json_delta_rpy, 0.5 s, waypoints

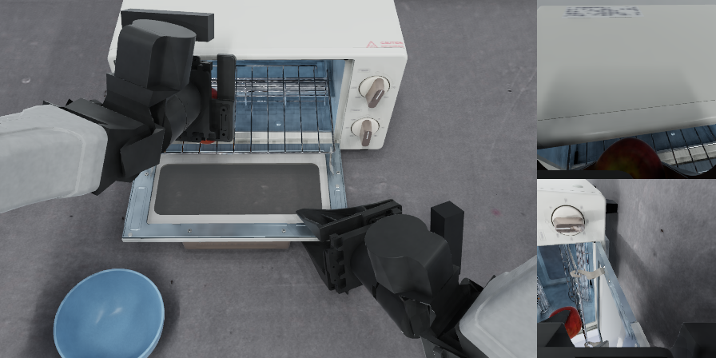R 301 -44 42, 86 30 -42, -40 -13 -91, 38. L 441 88 107, 85 -19 -49, -20 -98 4, 66. Camera -26 17 594, 59 -3 -81, -4 -100 0

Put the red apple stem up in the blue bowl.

{"right": {"position": {"x": 0.0, "y": 0.0, "z": -0.1}, "grip": 0.54}, "left": {"position": {"x": -147.6, "y": 53.9, "z": 40.8}, "rotation": {"roll": 4.4, "pitch": 11.0, "yaw": -10.9}, "grip": 0.75}}
